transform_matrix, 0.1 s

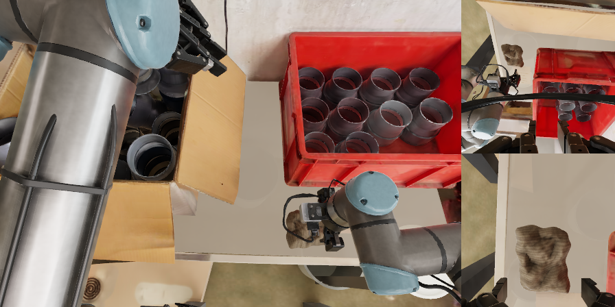R 305 -117 129, 0 0 -100, 100 5 0, 87. L 484 148 546, -2 -67 -75, 100 4 -6, 29. Camera 169 111 890, 40 3 -91, 3 -100 -2
right matrix: -0.047 0.999 0.003 0.305 0.999 0.047 0.000 -0.117 -0.001 0.003 -1.000 0.129; gripper: 0.087
left matrix: -0.072 0.997 -0.020 0.484 0.744 0.040 -0.666 0.148 -0.664 -0.062 -0.745 0.546; gripper: 0.029

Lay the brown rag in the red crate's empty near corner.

right matrix: -0.042 0.999 0.002 0.303 0.999 0.042 -0.001 -0.116 -0.001 0.002 -1.000 0.120; gripper: 0.088
left matrix: -0.070 0.997 -0.021 0.484 0.745 0.038 -0.666 0.149 -0.663 -0.062 -0.746 0.546; gripper: 0.030
